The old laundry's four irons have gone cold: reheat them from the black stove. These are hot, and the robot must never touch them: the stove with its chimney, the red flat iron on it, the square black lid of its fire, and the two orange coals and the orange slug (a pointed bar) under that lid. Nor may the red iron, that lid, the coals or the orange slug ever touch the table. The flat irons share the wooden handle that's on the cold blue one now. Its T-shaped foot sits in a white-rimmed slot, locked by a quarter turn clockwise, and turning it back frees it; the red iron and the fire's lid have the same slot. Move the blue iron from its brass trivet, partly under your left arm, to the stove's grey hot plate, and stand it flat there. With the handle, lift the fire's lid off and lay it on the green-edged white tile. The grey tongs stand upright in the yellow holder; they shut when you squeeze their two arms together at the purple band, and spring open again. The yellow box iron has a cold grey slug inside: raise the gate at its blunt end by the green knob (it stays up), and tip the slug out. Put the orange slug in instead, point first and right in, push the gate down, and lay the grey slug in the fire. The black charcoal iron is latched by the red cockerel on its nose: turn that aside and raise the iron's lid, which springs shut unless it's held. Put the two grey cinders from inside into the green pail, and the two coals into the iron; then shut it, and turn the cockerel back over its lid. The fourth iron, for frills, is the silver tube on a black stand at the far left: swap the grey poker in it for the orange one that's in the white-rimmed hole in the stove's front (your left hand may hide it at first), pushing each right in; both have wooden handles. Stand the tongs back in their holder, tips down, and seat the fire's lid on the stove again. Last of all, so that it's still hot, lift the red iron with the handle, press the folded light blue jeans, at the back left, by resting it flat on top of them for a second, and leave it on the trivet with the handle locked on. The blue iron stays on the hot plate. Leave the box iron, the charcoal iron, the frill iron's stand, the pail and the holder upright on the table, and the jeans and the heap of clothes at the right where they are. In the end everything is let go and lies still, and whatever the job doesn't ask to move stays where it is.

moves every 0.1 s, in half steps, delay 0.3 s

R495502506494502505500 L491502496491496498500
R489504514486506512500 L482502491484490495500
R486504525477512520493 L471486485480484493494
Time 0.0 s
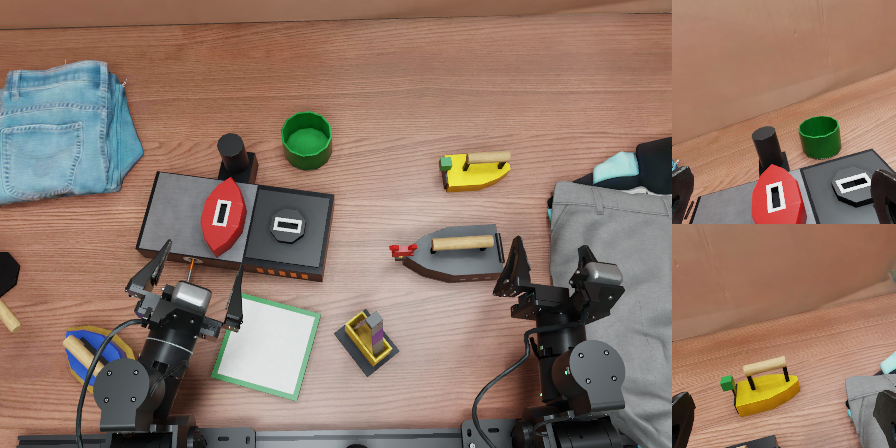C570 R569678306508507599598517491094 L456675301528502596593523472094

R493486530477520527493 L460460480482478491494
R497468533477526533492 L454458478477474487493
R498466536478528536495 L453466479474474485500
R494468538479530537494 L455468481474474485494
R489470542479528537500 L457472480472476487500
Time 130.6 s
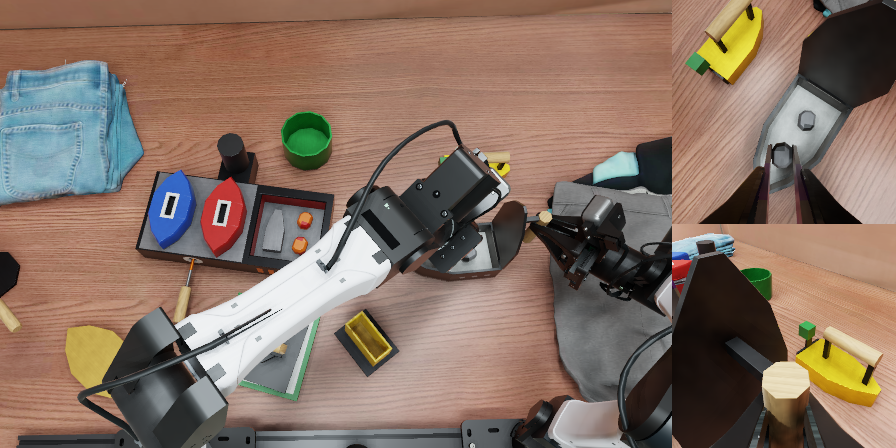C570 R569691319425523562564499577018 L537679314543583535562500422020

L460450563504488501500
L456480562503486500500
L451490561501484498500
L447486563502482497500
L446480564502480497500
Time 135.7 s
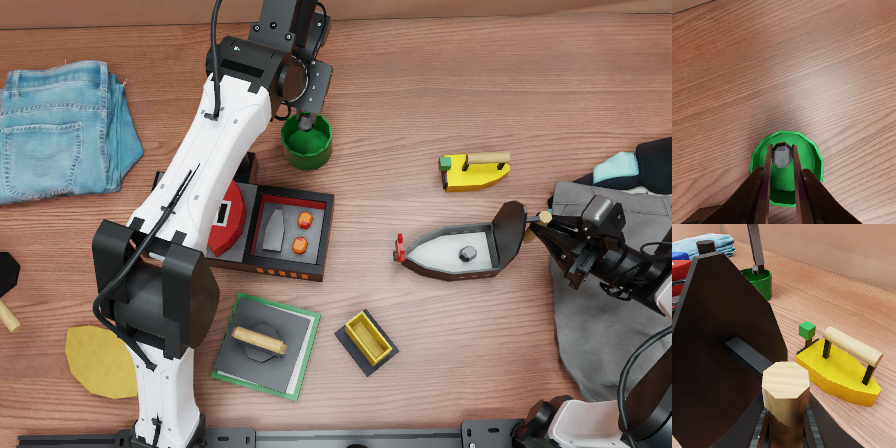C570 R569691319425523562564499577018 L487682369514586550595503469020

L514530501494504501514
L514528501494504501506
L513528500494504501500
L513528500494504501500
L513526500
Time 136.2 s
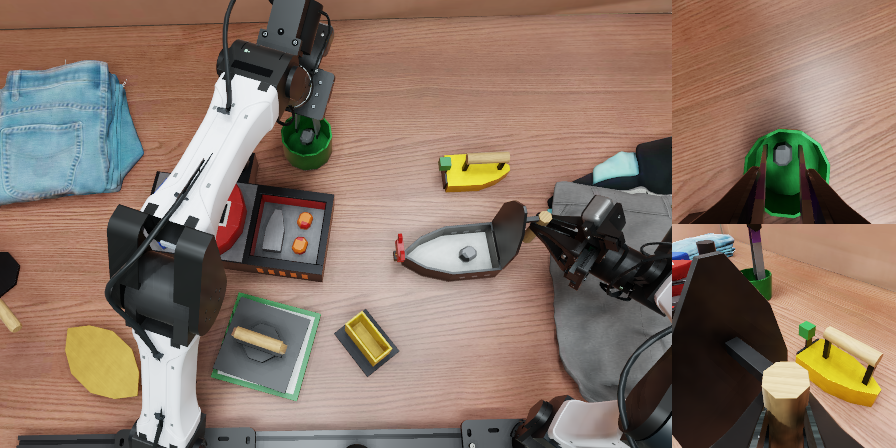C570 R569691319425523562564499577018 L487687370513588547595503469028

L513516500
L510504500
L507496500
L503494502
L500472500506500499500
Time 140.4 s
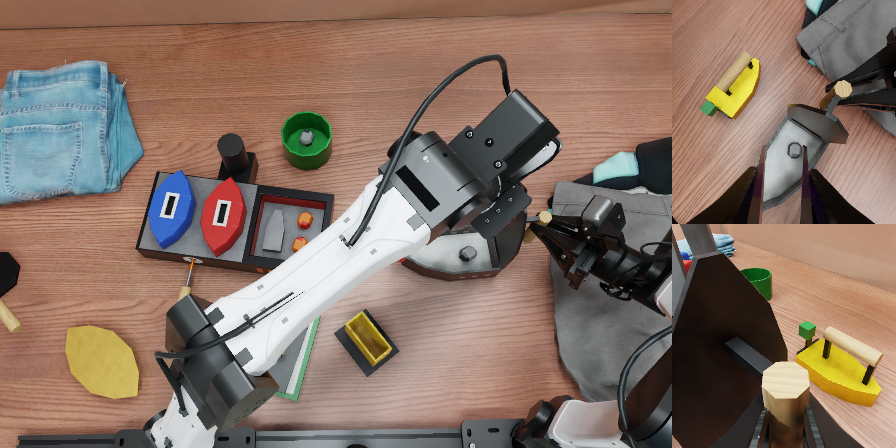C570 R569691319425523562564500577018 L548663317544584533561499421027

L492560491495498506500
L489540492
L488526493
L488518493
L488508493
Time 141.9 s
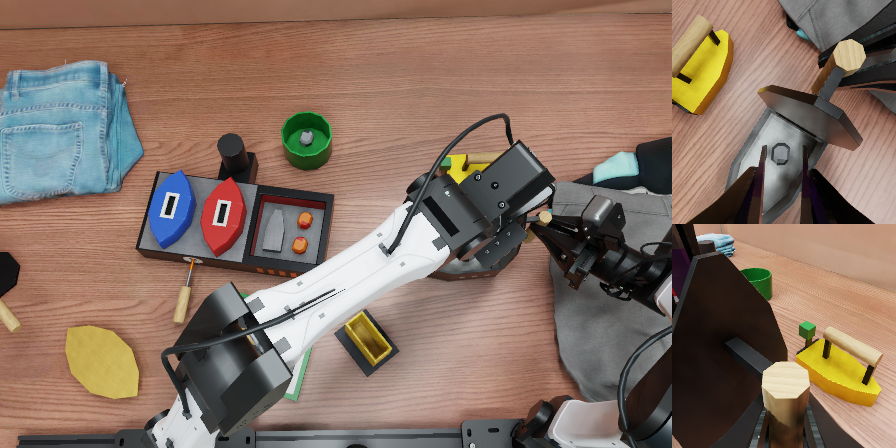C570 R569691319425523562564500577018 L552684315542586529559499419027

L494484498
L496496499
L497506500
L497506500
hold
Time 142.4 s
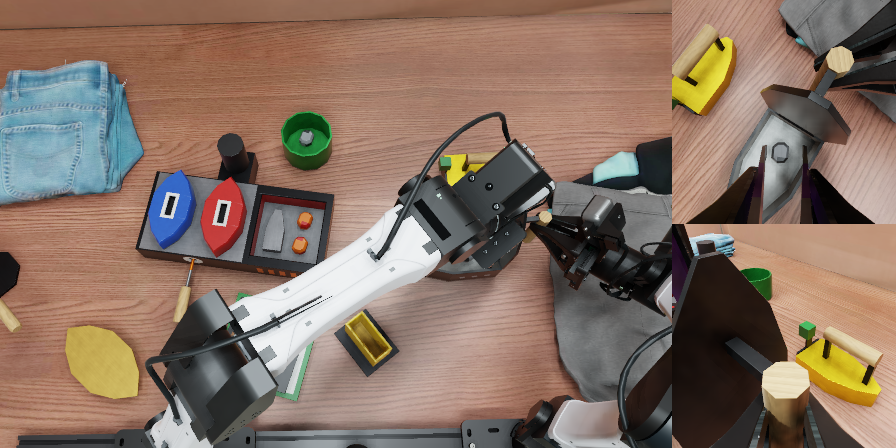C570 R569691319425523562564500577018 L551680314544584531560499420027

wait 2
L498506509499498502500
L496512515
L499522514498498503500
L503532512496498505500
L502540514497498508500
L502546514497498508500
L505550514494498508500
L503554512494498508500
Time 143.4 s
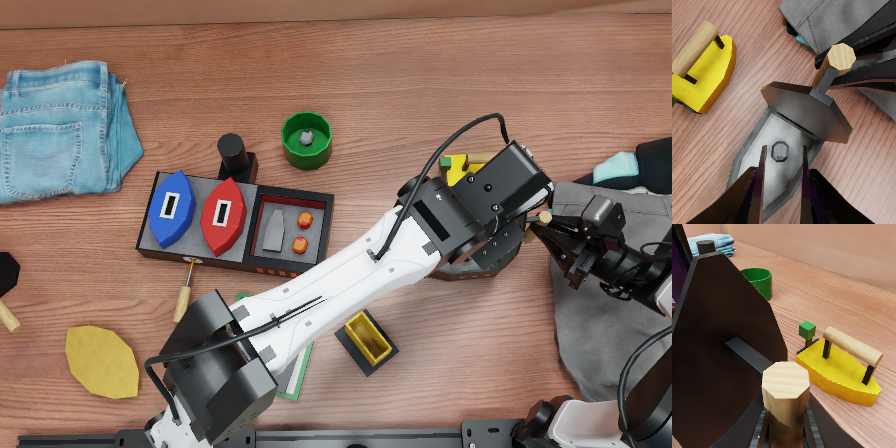C570 R569691319425523562564500577018 L551681314544585531560498420027

L503554512494498508500
L503552512494498508500
L502552511494498508500
L500548510494498508500
L498542509494498508500
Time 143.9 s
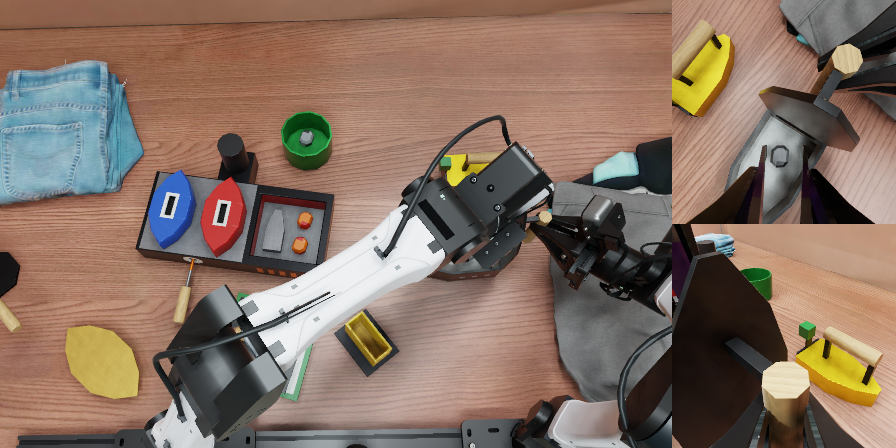C570 R569691319425523562564500577018 L552683315543585531560498420027

L497540508494498508500
L497538508496498509500
L497538508496498509500
L498538509495498506500
L497530508496498505500
L497512508
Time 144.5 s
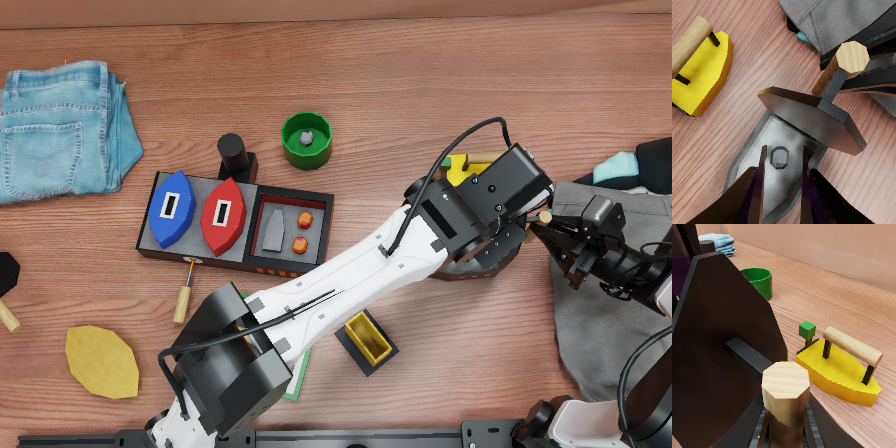C570 R569691319425523562564500577018 L552685315543585530560498420027

L498502506
L498500506
hold
hold
hold
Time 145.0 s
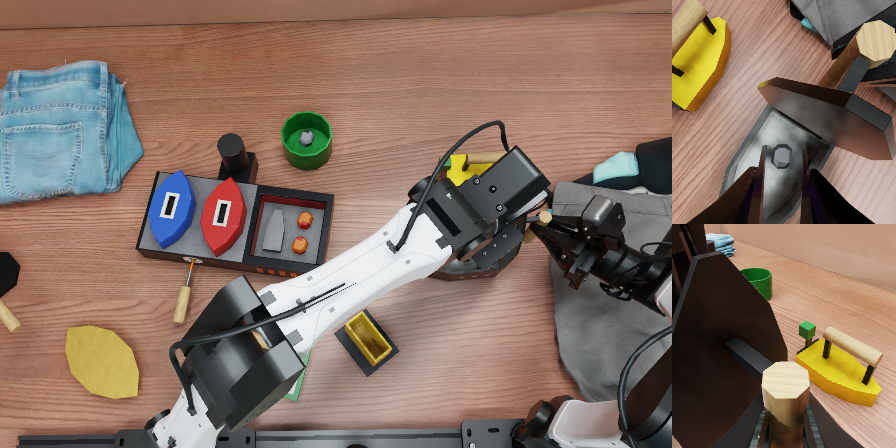C570 R569691319425523562564500577018 L552690316540587529560498420027

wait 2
L500498500500500500487
L500498500500500500487
L500498500500500500493
L500498500500500500494
L500498500500500500494
L500498500500500500494
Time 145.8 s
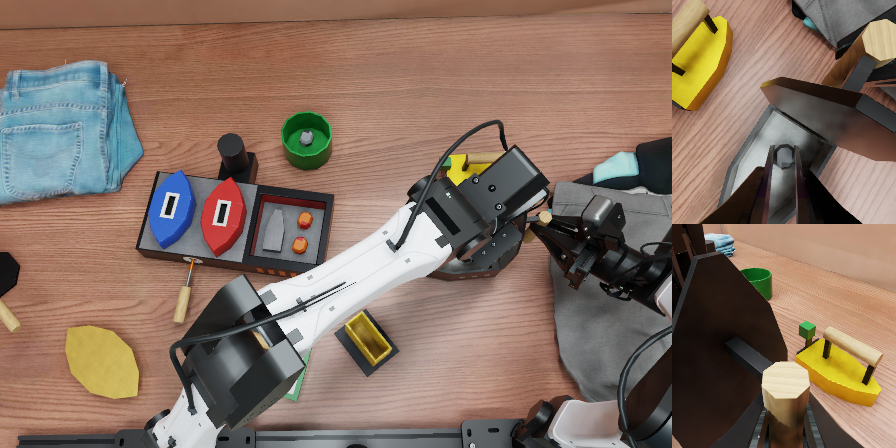C570 R569691319425523562564500577018 L552690316540587529561498421020

L500498500500500500504
hold
L500474500504500495500
L498450499507500490500
L494416495511500486500
L487384490515500481500
L481352485518500476500
L478338483521500473500
L460364503516496482500
L445396523512492494500
L438422538509490502500
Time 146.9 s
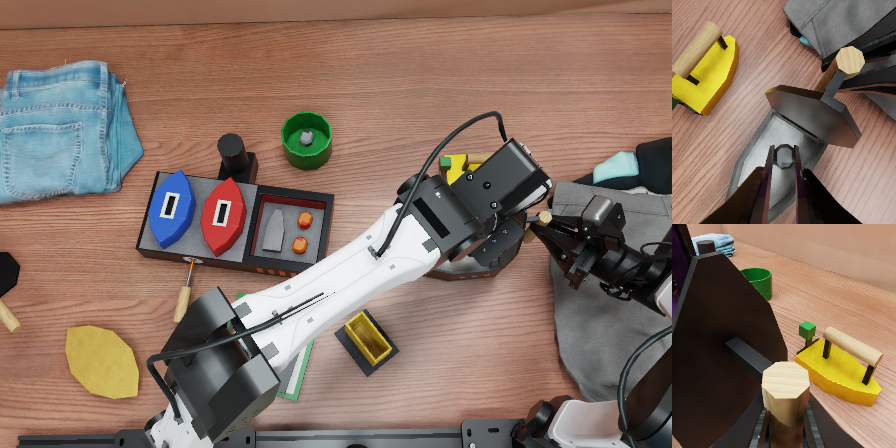C570 R569691319425523562564500577018 L550676315546582533560498420020

L433444545509488502500
L434454548510488497500
L426466544508486499500
L421468541508484499500
L418472536507484500500
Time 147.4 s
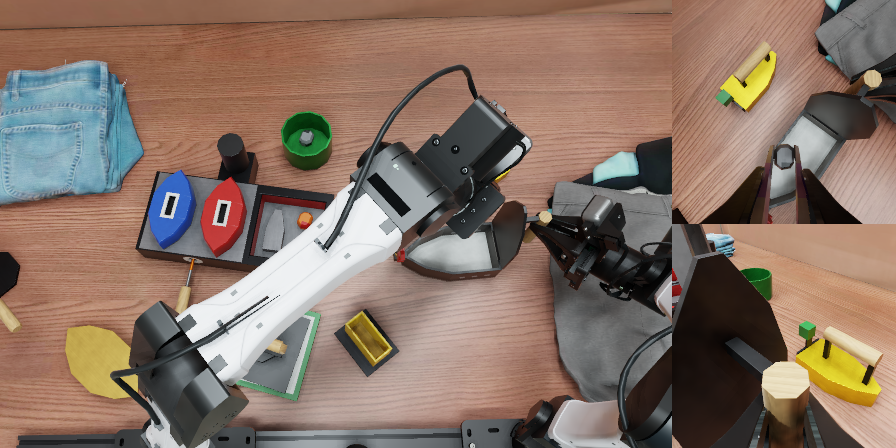C570 R569691319425523562564500577018 L540666322543582538567499426020

L418478536504484501500
L418484538504484501500
L418486536503486502500
L420484532503486502500
L423482532504486501500
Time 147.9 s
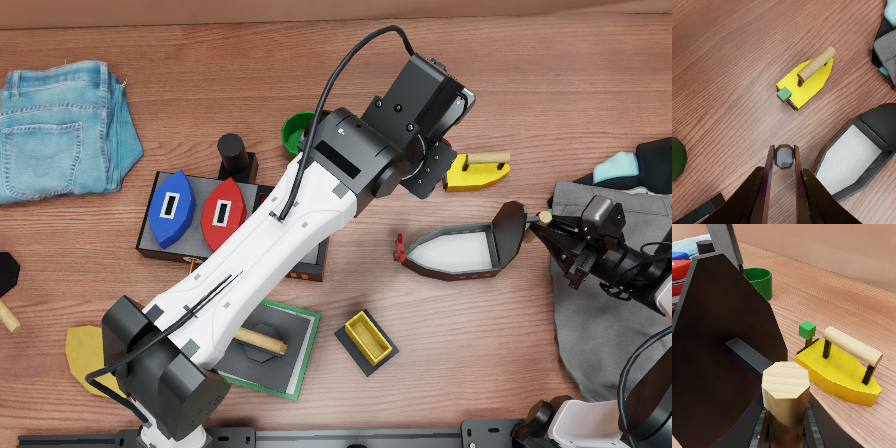C570 R569691319425523562564500577018 L523664335536582545579499438020

L425480533504486501500
L425480533504486501500
L425480536504486501500
L428478538504486501500
L430478542504486501500
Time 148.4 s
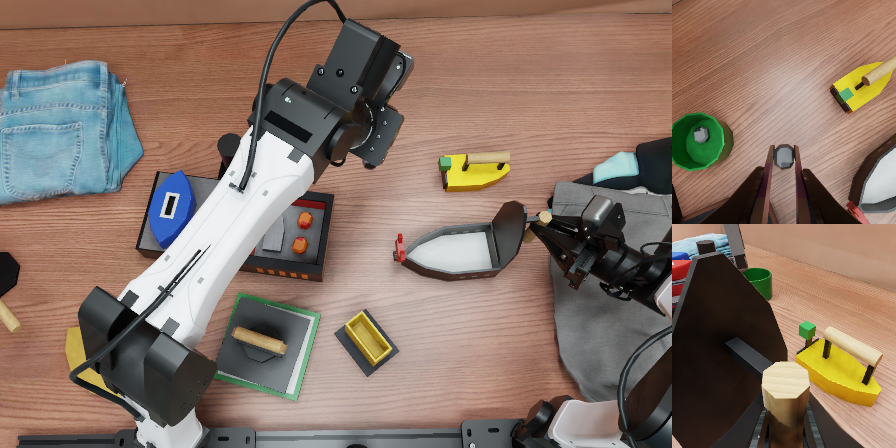C570 R569691319425523562564500577018 L507665345528583549587500451020

L435486546504486501500
L434500548503486502500
L444508540500488503500
L457522533500492503500
L472530524500496503500
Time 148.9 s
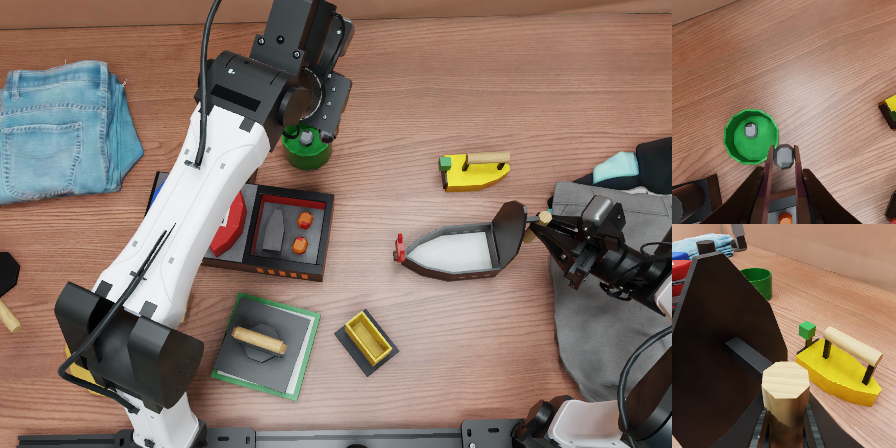C570 R569691319425523562564500577018 L492663354521582553593500463020

L483534519
L490548507496502505500
L497552500494502505500
L501550496494504505500
L501542496496504505500
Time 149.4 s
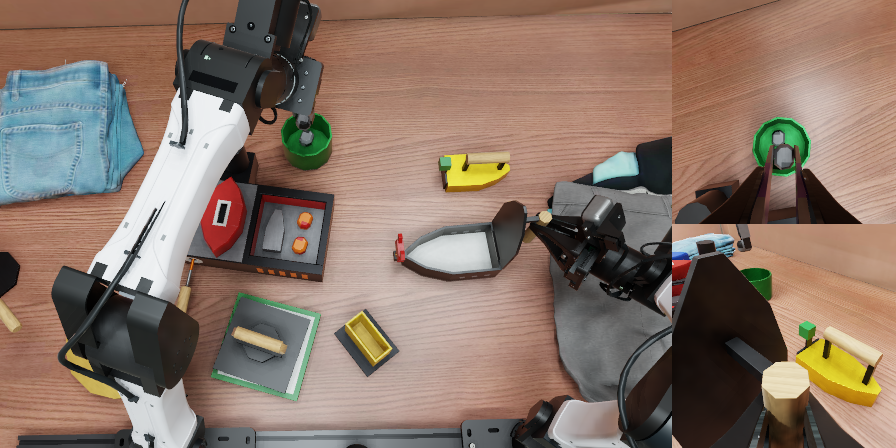C570 R569691319425523562564500577018 L484666361518582555595500470020

L501536496496504505500
L501534496496504505500
L500532497
L501534496498504503500
L501532496496504505500
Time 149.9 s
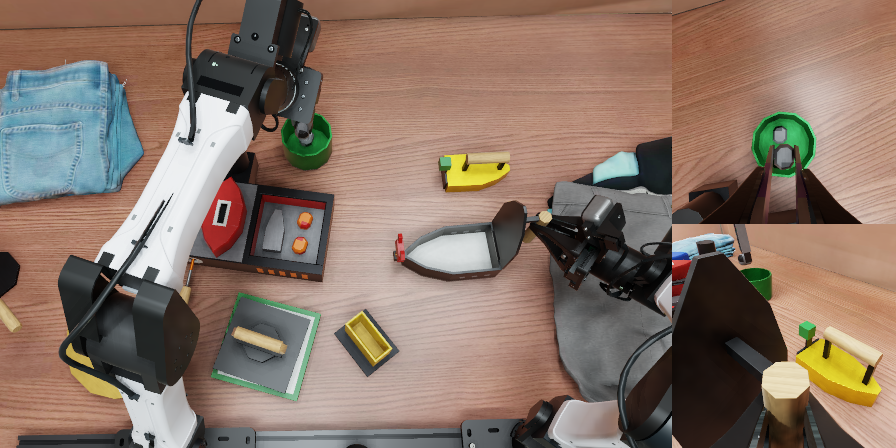C570 R569691319425523562564500577018 L484672361517583553595500470020

L499524494496504505500
L501520496
L501516496
L499516494
L501516496
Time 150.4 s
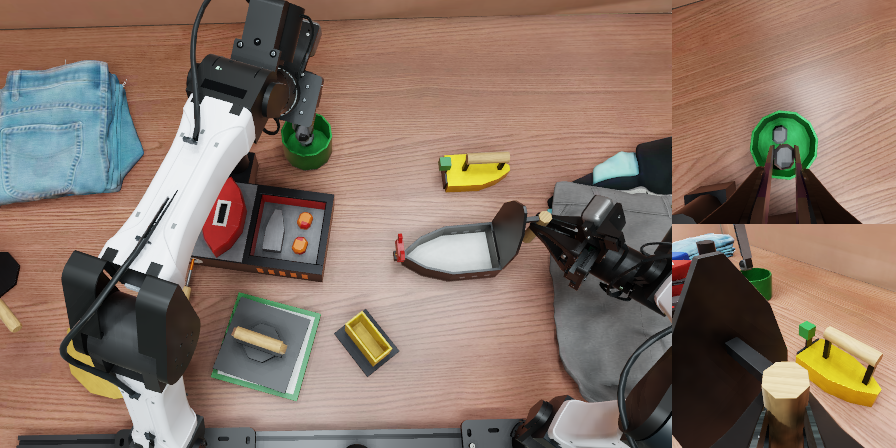C570 R569691319425523562564500577018 L484675361516583553595500470020

L501514496
L501512496
L501508496
L501504498
hold
L503496500
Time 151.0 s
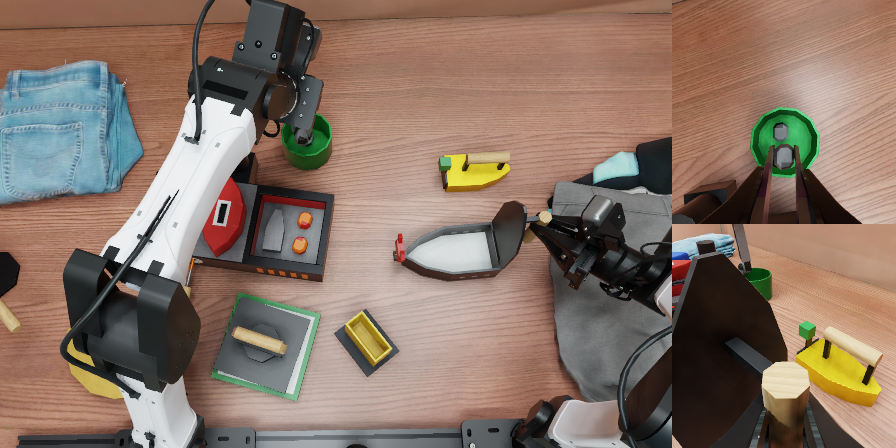C570 R569691319425523562564500577018 L484677361516584552595501469020

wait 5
L507520500497500500500
L512542501492502501500
L509562502488502503500
L508574503484502505500
L509572504486502505500
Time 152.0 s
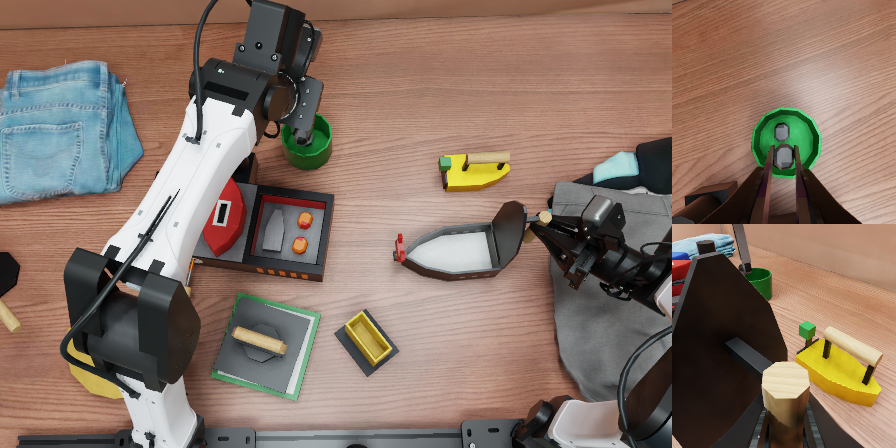C570 R569691319425523562564500577018 L484678362516584552595502469020

L510566507488502503500
L509542504493502502500
L507524500
L506508499498502499514
L507506498497502500506
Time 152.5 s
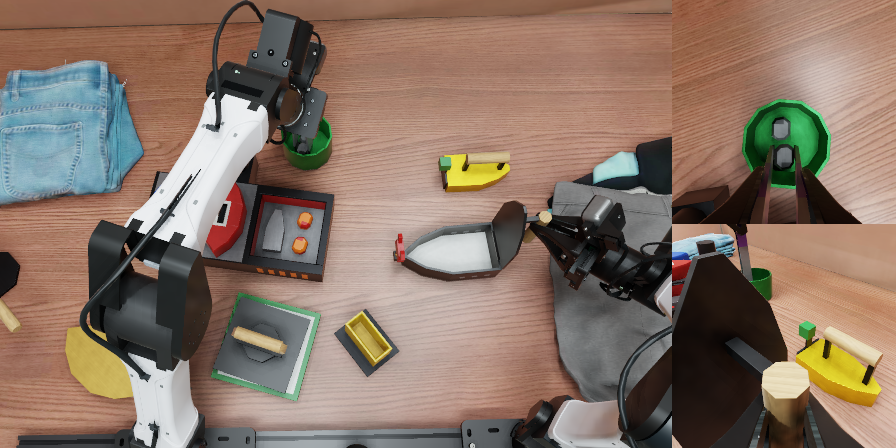C570 R569691319425523562564500577018 L484691363513589544595502469020

L507506498
L507506498
L507506498
L505502496
L504498498
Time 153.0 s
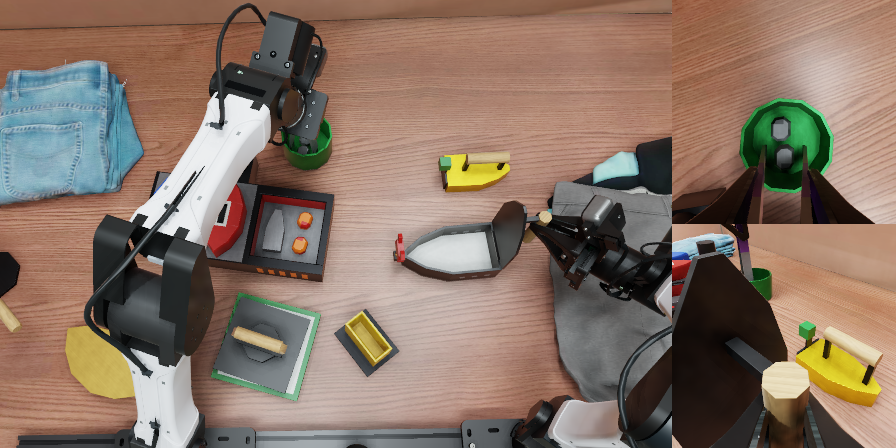C570 R569691319425523562564500577018 L485692363513589544595502468027

hold
L502496501
L502474501507500498500
L501452498511500496500
L496418492516500495500
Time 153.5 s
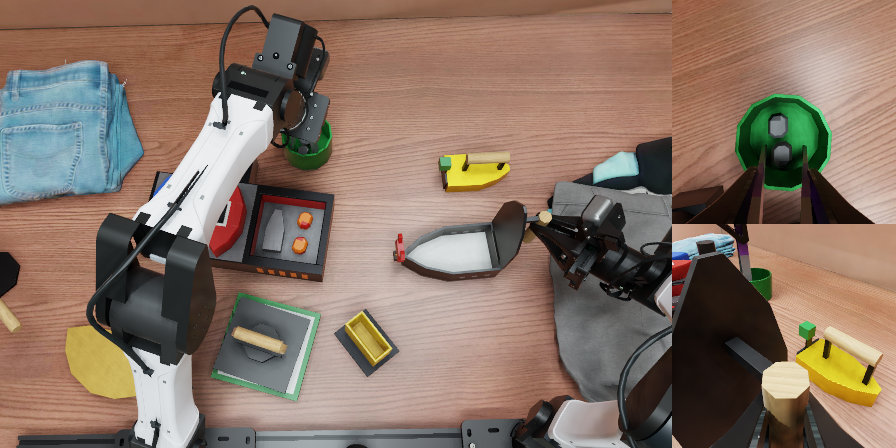C570 R569691319425523562564500577018 L485693363513589543595502468027

L495386486522500491500
L493354480528500489500
L493340477534500488500
L492352471524498491500
L493370467512496494500
L497412450508494496500
L500442434509494494500
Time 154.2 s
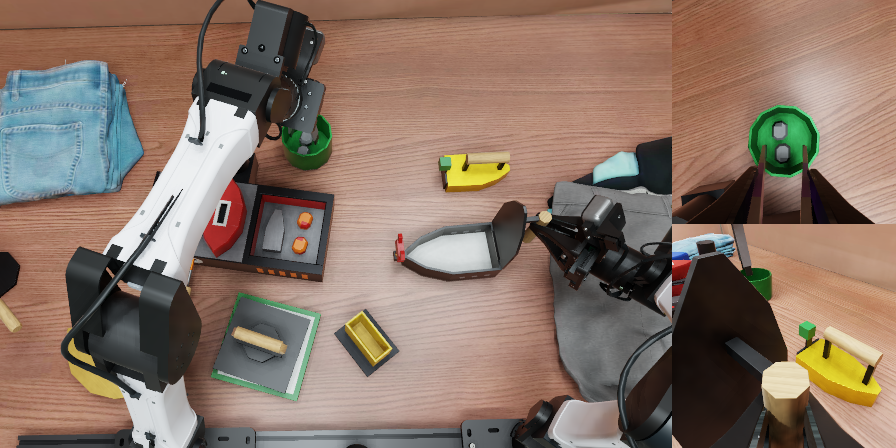C570 R569691319425523562564500577018 L484673359516583553595502468027

L495466424506492495500
L490478417506488495500
L488488416505486496500
L487492418504486498500
L488490420505484496500
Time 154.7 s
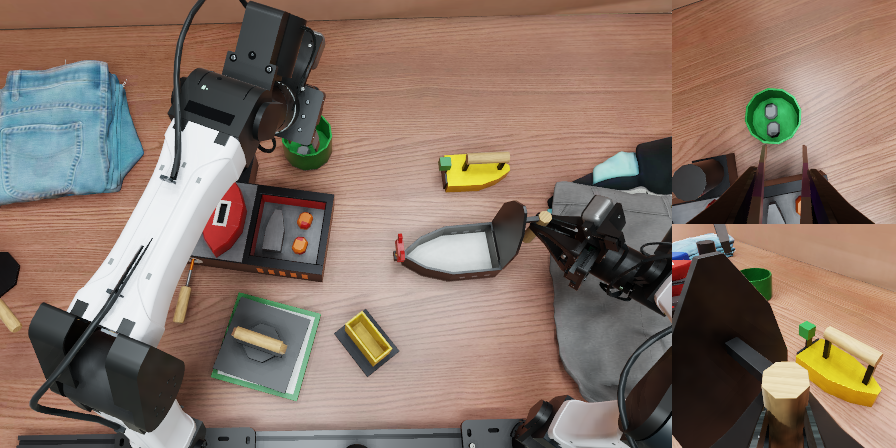C570 R569691319425523562564500577018 L485664347517583553595501467027

L487492418505484496500
L486494422505484496500
L485500421505482496500
L483508419504480498500
L484510435502482497500
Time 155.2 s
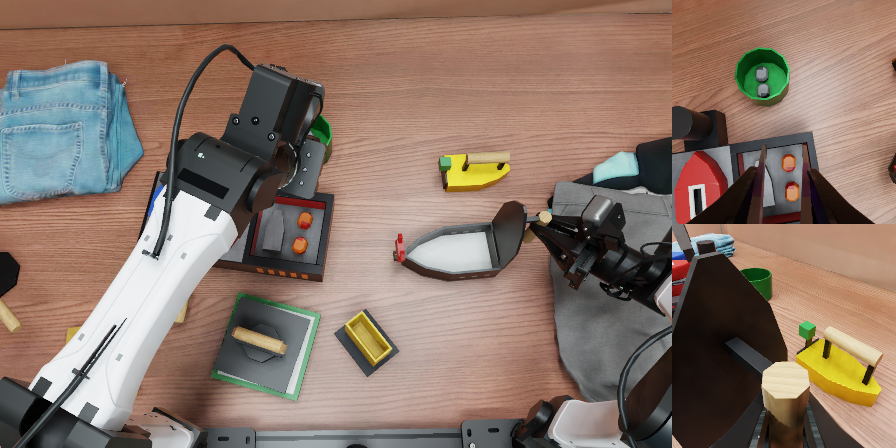C570 R569691319425523562564500577018 L485665331515583553595502470027

L482524454502480497500
L480538470502478497500
L485542476504480498500
L485534486504482498500
L484524491504484498500
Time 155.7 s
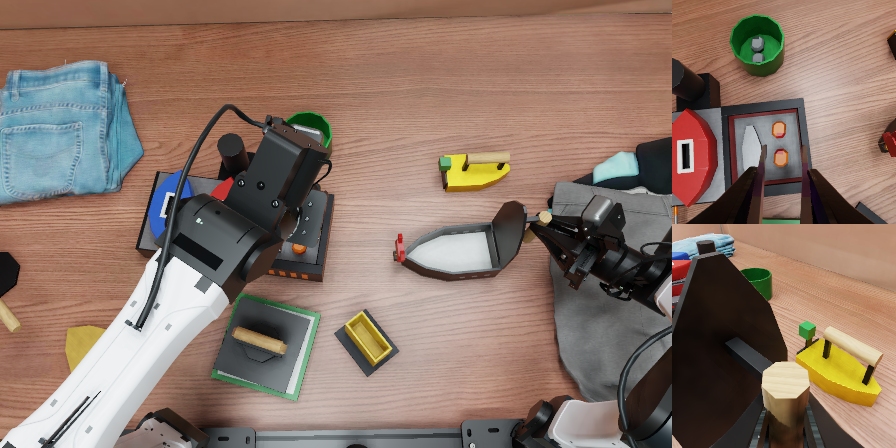C570 R569691319425523562564500577018 L485668318513583555597502475027

L485520496505486496500
L486518495505486496500
L486516495504488498500
L488512496504488498500
L488512496505490496500
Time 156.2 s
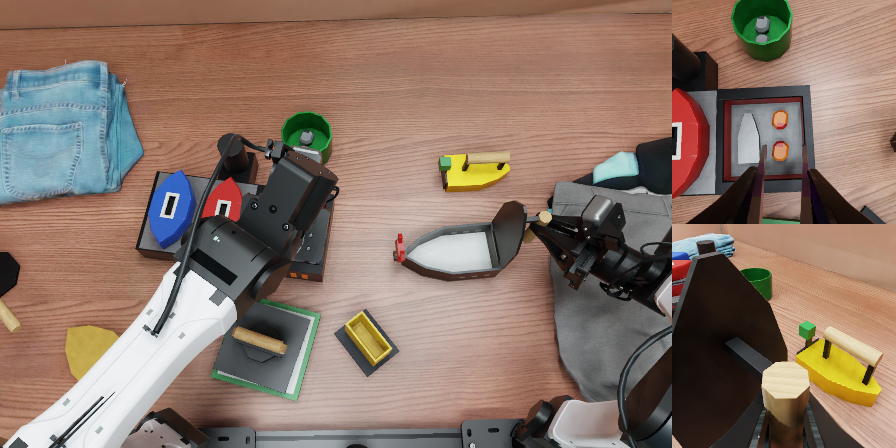C570 R569691319425523562564500577018 L485676316509583555598502481027

L488516496504490498500
L488512493504490498500
L488504496504492498500
L490498497504492498500
L490498497504492498500
